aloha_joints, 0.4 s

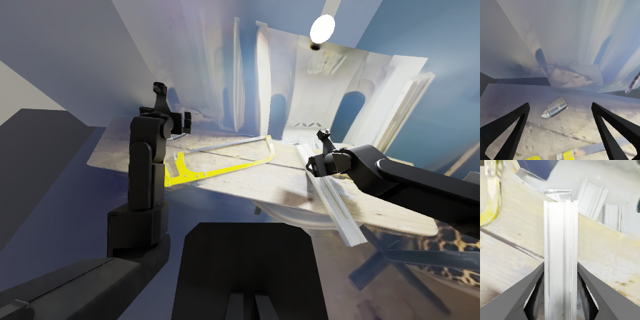R joints -29 54 65 -121 -55 -47 58, 455 -235 27, 37 10 -92, 25 -97 0, 48. L joints 12 -10 1 109 2 -3 -64, 598 265 124, 83 9 -55, 0 -99 -16, 99. Torso joints 195. Base. Camera 217 24 484, 50 2 -87, 0 -100 -2
[0.203, -0.180, 0.019, 1.897, 0.033, -0.044, -1.124, 0.99, -0.505, 0.942, 1.139, -2.112, -0.959, -0.815, 1.013, 0.48, 0.195, 0.000, 0.000, 0.000]

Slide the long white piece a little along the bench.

[0.203, -0.180, 0.019, 1.897, 0.033, -0.044, -1.124, 0.99, -0.493, 0.943, 1.145, -2.113, -0.960, -0.816, 1.018, 0.70, 0.195, 0.000, 0.000, 0.000]
